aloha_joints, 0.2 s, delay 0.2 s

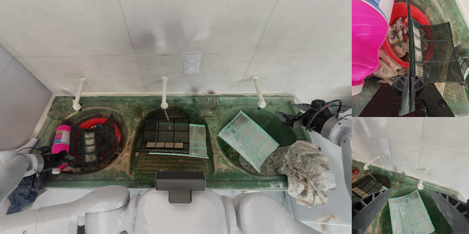R joints 4 30 17 -115 77 49 37, 355 -404 335, 77 32 -56, 37 -93 -1, 82. L joints 63 29 -16 -91 -117 42 -33, 226 526 77, 36 -32 -88, 40 -80 45, 3. Camera 4 2 889, 49 3 -87, 1 -100 -2
[1.095, 0.513, -0.278, -1.584, -2.037, 0.726, -0.572, 0.04, 0.070, 0.520, 0.295, -2.009, 1.342, 0.848, 0.654, 0.99]

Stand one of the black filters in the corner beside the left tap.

[1.173, 0.607, -0.420, -1.517, -1.575, 0.737, -1.071, 0.01, 0.070, 0.520, 0.295, -2.009, 1.342, 0.848, 0.654, 0.99]
